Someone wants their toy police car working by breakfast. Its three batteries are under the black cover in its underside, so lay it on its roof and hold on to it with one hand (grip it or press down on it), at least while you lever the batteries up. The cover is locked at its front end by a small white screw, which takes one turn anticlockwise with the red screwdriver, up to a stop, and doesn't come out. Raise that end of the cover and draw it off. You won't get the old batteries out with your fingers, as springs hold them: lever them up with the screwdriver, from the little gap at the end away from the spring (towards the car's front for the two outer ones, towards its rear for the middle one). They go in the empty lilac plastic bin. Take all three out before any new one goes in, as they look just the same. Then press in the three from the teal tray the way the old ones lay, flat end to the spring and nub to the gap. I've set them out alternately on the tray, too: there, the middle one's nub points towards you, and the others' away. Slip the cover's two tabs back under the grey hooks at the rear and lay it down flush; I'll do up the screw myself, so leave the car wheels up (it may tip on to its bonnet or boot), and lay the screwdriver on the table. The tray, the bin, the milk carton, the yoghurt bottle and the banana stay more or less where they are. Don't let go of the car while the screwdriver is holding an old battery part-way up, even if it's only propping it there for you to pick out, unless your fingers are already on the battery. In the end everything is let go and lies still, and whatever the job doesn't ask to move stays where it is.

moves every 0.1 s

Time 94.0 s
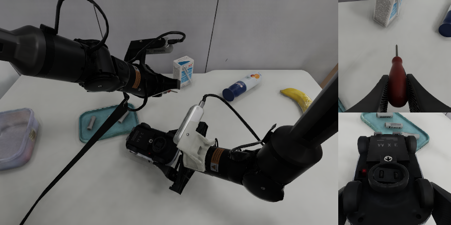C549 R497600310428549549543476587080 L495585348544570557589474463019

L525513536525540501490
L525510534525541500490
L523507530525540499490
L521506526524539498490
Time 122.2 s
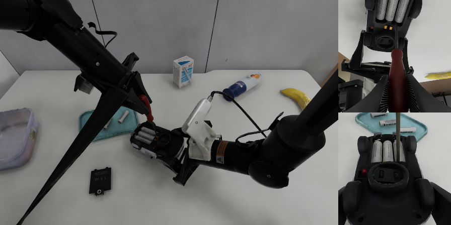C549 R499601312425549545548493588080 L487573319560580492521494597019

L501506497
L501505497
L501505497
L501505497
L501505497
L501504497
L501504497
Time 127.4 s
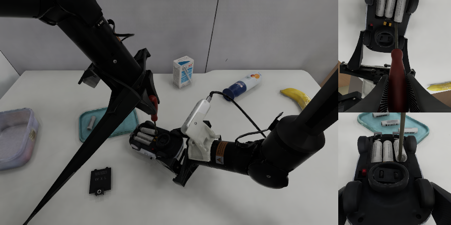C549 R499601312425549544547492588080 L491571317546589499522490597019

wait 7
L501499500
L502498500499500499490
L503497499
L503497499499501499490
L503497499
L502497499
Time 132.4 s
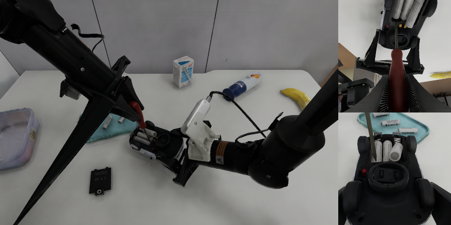C549 R499601312425549544547492588080 L484571312559580492522494597019

L498505500
L498505500
L498505500
L499504500
L500502500
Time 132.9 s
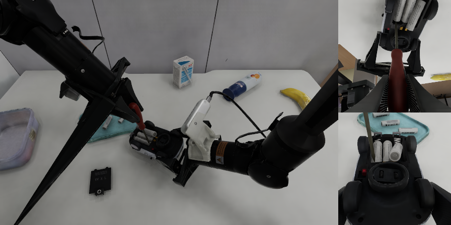C549 R499601312425549544547492588080 L483572312558581492522494597019

L500501500
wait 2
L503500498
L506499496
L506499497
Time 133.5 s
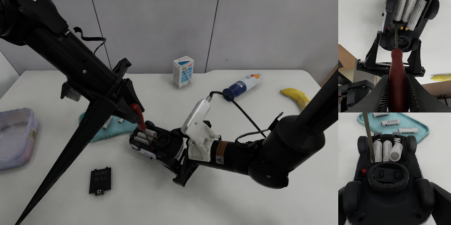C549 R499601312425549544547492588080 L484572312558581492522494597019

L504500498
L502502498
L501505498
L500508498
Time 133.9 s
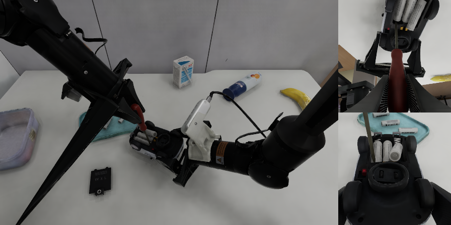C549 R499601312425549544547492588080 L484573312557582493521494598019

L500510498
L500509498
L500506499
L500505499
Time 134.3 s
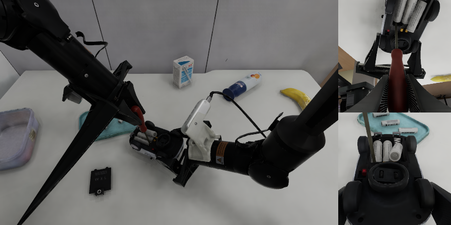C549 R499601312425549544547492588080 L484574312558581493521493597019

L500505498
L500505499
L500505498
L500504498
L500504498
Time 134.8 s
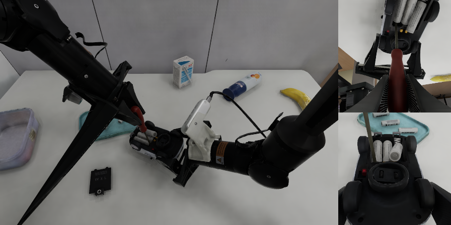C549 R499601312425549544547492588080 L484574312558581493521493597019

L500503498
L500503498
L500502498
L500502498
L500502498
L500502498
L500502498
L500502498
L500501498
L500501498
L500501498
L500501498
L502499498500500502490
L503497498501500504490
L504495498503499506490
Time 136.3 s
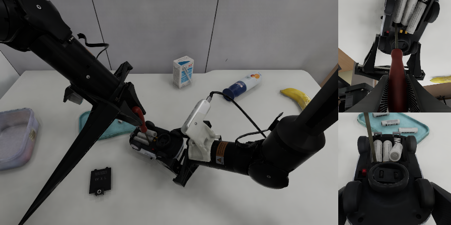C549 R499601312425549544547492588080 L484575312557582494521493598019

L505493498504499507490
L505492498504500507490
L505490498505500507490
L504489498505499507490
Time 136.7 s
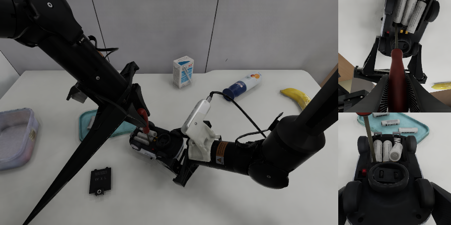C549 R499601312425549544547492588080 L487575311550587497521491597019

L504487499505499507490
L502488500504499505490
L500488501503499502490
L498488502
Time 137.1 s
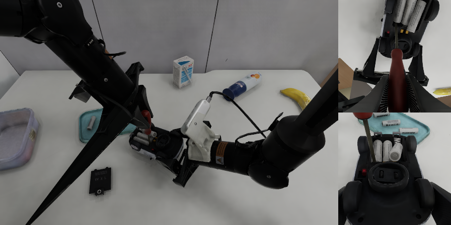C549 R499601312425549544546492588080 L488575310545589499522490597019

L498488503
L498488503
L498488503
L498488503
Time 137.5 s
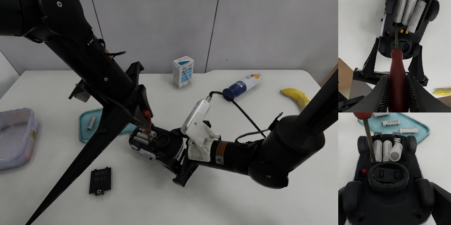C549 R498601312425549544546492588080 L488574310545589499521491597019

L498489502
L499491502
R502502499 L500493502
L500499504
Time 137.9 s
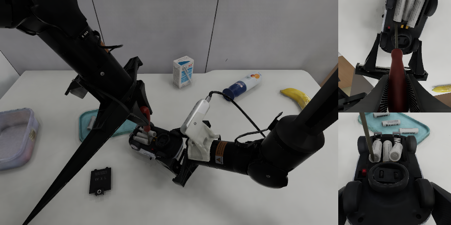C549 R498601312425549544546492588080 L488571310545589499521490597019

L500502504
L500502503
L500502502
L500502502
L500502502
L500501502
L500501502
L500502502
L500501501
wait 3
L500500500
L501500499499500500490
L502499499499500499490
L503498499
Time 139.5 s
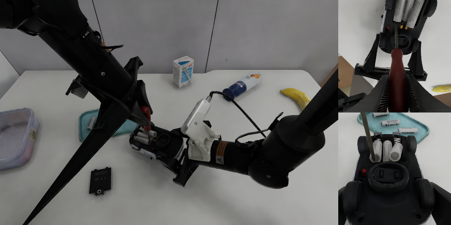C549 R499601312425549544547492588080 L488571310546589499521490597019

L503498499
L502498499
L502496499
L502494499
L502492499
L501491498
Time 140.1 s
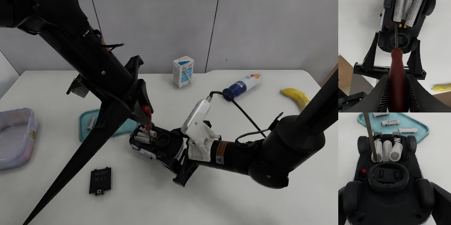C549 R499601312425549544547492588080 L488571310546589500521489597019

L501487497
L500483496
L493483501497496497490
L485486506496492495490
